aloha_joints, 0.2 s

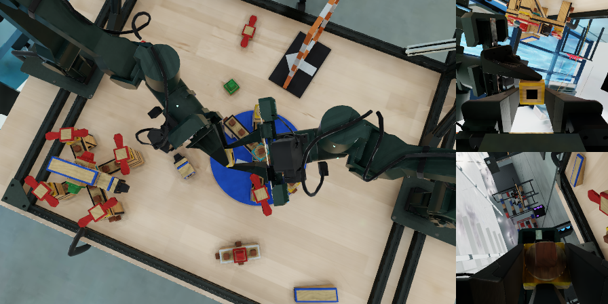R joints -1 92 45 36 26 112, 96 -7 230, 47 86 -17, -34 0 -94, 31. L joints 2 91 46 35 -27 -22, 89 5 232, 47 -86 -17, 81 50 -29, 31. Camera 158 31 766, -14 -7 -99, -38 93 -1
[0.042, 1.595, 0.799, 0.612, -0.474, -0.385, 0.39, -0.017, 1.603, 0.782, 0.629, 0.447, 1.961, 0.38]

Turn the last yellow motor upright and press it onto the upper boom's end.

[0.042, 1.595, 0.799, 0.612, -0.474, -0.385, 0.61, -0.017, 1.603, 0.782, 0.630, 0.447, 1.961, 0.26]
